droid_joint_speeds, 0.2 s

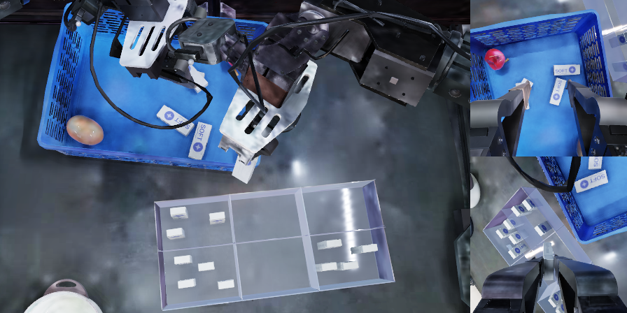R joints -29 14 -8 21 79 3, 145 -39 196, -28 23 -93, 77 -53 -36, 8. L joints 41 27 -17 -21 75 -119, 270 29 155, -20 -31 -93, -95 30 11, 39. Camera 1 0 729, 24 -4 -97, -1 -100 4

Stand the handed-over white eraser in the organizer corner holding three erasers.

[0.86, 0.40, -0.43, -0.74, -0.11, -0.66, 1.00, -0.24, 0.19, -0.01, 0.78, -0.05, 0.25, 0.35]
